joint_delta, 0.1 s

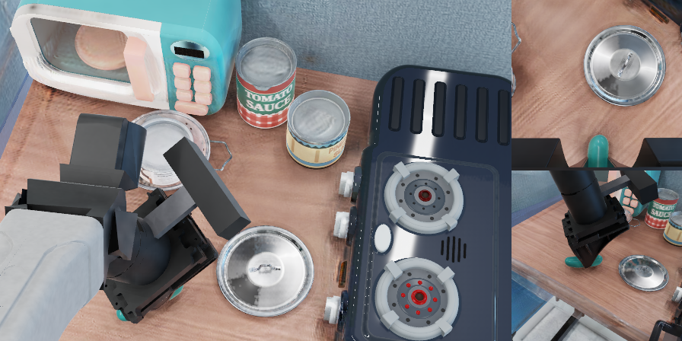R joints 5 79 43 -38 18 48, 243 0 21, 29 -29 -91, -71 -71 0, 18. Camera -11 -161 793, 47 10 -88, 21 -98 0

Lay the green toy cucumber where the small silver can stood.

R500500500499500500482
